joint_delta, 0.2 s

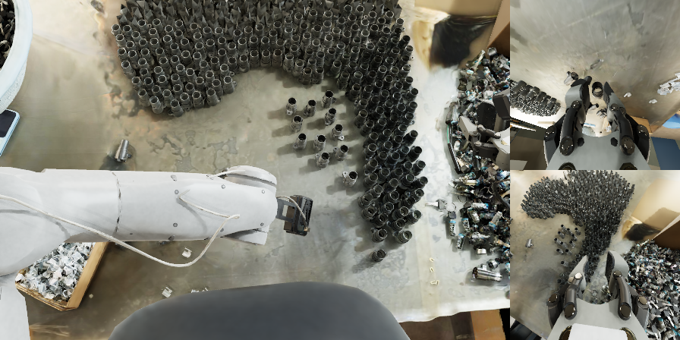R joints 69 -64 -122 -112 29 -24 -43, 472 -390 245, 80 34 -50, 40 -92 0, 32. L joints -21 -85 34 -95 10 -13 -56, 369 8 72, 17 4 -98, -95 26 -15, 19. Camera 181 -8 935, 31 -2 -95, -6 -100 0

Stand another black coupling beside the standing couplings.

R500500500500500500500499 L516543485503518524566481
